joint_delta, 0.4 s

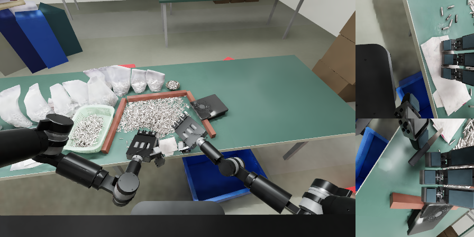R joints 115 -77 -126 -54 60 -10 -68, 524 -55 42, 17 -36 -92, -98 -1 -18, 10, tips -111 -72 125, -93 -90 114, -64 -102 117, -43 -122 111. L joints -132 -78 19 82 29 -95 68, 427 106 31, -23 -8 -97, 83 50 -23, 78, tips -111 53 139, -132 141 135, -108 162 131, -83 180 128. Torso joints 13. Base. Camera 43 0 808, 63 0 -77, 0 -100 0

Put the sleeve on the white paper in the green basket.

R500500500500500500500499t499500500i500500500m500500500r500500500 L493503494471496535490483t500504498i511487497m511486497r510486497 B500500501
